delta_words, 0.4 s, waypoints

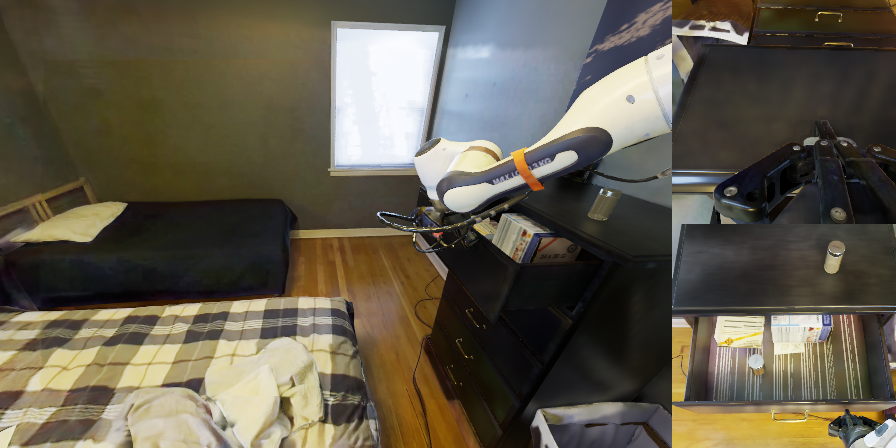R 402 396 634, 53 85 5, -10 0 100, 0. Camera 325, 1 46 89, 100 -2 0

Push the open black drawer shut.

R right 72 up 2 away 7 tipaway 0 open 1
